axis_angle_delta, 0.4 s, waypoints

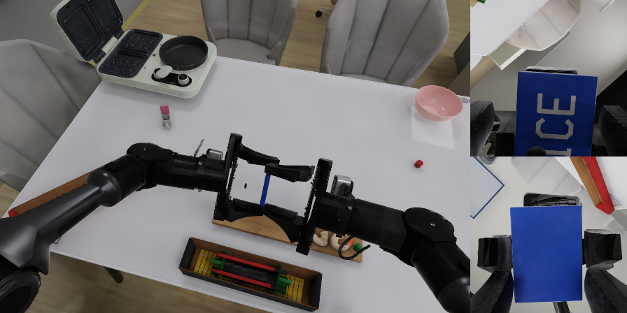R 333 -13 258, 21 96 -19, -71 1 -70, 53. L 350 2 237, 15 -97 -18, 70 -3 71, 74. Camera 105 -3 695, 54 12 -83, 22 -97 0

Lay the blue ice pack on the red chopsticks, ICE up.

right rotation: -0.23 0.05 -0.97 0.1; gripper: 4.7
left position: 1.2 0.3 -0.6; rotation: 0.56 -0.04 0.83 4.4; gripper: 7.5
